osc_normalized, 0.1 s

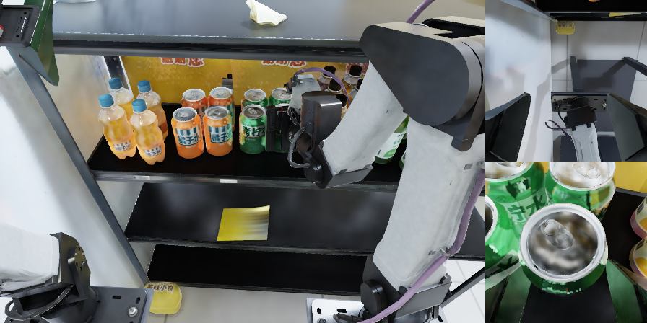R 407 -104 354, 93 24 -27, 25 -97 0, 78. L 190 278 608, 46 0 -89, 1 -100 0, 87. Camera -139 -32 790, 71 4 -71, 6 -100 0

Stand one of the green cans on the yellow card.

[0.002, -0.009, -0.008, -0.009, 0.005, 0.001, -0.79, 0.000, 0.000, 0.000, 0.000, 0.000, 0.000, -1.00]
